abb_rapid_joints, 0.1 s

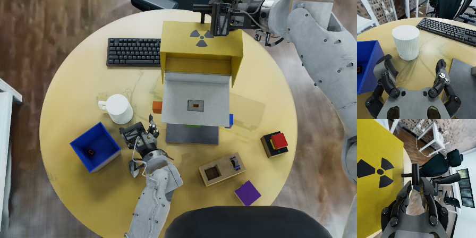R joints 18 -68 -5 -44 -57 -46 -10, 690 -59 441, 50 74 -45, 71 -6 70, 20. L joints 83 -101 -71 -77 84 45 4, 504 189 72, 87 43 -24, 45 -89 4, 102. Camera 182 41 1030, 33 -1 -94, -2 -100 0
T_ROB_R: MoveAbsJ [18.2,-67.7,-4.8,-44.1,-56.6,-45.7,-10.2], vmax, fine, tool0;
T_ROB_R: g_MoveTo 20.2;
T_ROB_L: MoveAbsJ [82.7,-100.8,-70.9,-76.8,84.0,45.3,4.4], vmax, fine, tool0;
T_ROB_L: g_MoveTo 102.4;

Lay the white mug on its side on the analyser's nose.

T_ROB_R: g_MoveTo 0.0;
T_ROB_L: MoveAbsJ [79.1,-102.8,-72.4,-70.4,82.1,48.7,10.5], vmax, fine, tool0;
T_ROB_L: g_MoveTo 103.3;
